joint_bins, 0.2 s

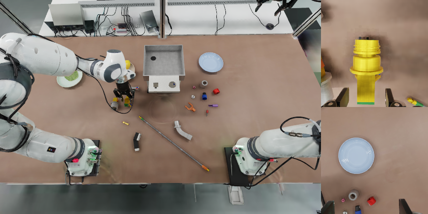R joints -3 2 7 -86 1 92 20, 586 -478 490, 6 2 -100, -25 -97 -4, 84. L joints -16 13 -19 -135 -9 129 -25, 319 261 75, -39 2 -92, -6 -100 0, 50. Camera -54 20 937, 35 1 -94, -1 -100 -1

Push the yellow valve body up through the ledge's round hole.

128 128 128 128 128 128 128 254 128 130 128 127 128 131 128 152
